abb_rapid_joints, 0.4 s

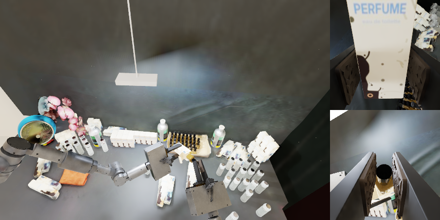R joints 72 -119 -103 -72 -1 -57 8, 413 -139 332, 92 22 32, 30 -92 -25, 15. L joints 37 91 9 -57 91 52 -105, 528 -76 262, 51 -86 0, -43 -26 -87, 36. Torso joints 11. Base. Camera 83 0 912, 75 0 -66, 1 -100 1
T_ROB_R: MoveAbsJ [71.9,-119.1,-103.3,-72.1,-1.3,-56.7,8.0], vmax, fine, tool0;
T_ROB_R: g_MoveTo 14.7;
T_ROB_L: MoveAbsJ [37.3,90.7,9.4,-57.5,90.8,51.7,-105.3], vmax, fine, tool0;
T_ROB_L: g_MoveTo 36.4;
Set_torso [11.0];
Set_base [0.0,0.0,0.0];

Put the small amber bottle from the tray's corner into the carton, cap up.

T_ROB_R: MoveAbsJ [78.6,-119.4,-102.7,-66.1,2.2,-57.0,5.4], vmax, fine, tool0;
T_ROB_R: g_MoveTo 10.4;
T_ROB_L: MoveAbsJ [37.3,90.8,9.4,-57.4,91.1,51.7,-105.4], vmax, fine, tool0;
T_ROB_L: g_MoveTo 32.9;
